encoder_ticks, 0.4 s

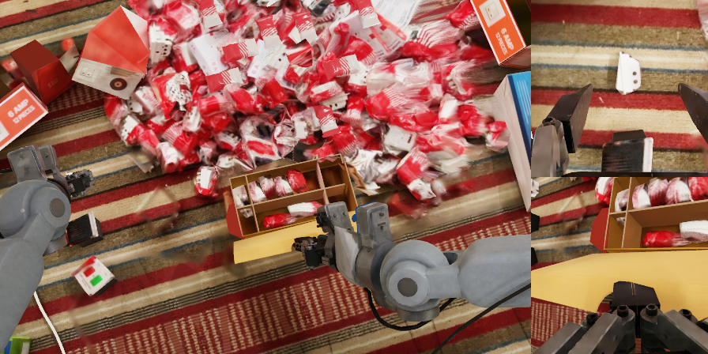R joints -37 38 -56 112 95 4 33, 317 -54 143, 44 43 -79, 7 -89 -45, 0. L joints 21 -42 43 -77 -97 30 -34, 546 302 112, 41 1 -91, 3 -100 1, 70. Camera 139 50 1328, 24 -8 -97, -30 -95 0
1626,2476,1410,3319,3130,2096,2421,0,2290,1570,2539,1169,944,2384,1665,70

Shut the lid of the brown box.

1671,2534,1463,3190,3174,2017,2363,0,2290,1570,2539,1169,944,2384,1665,70
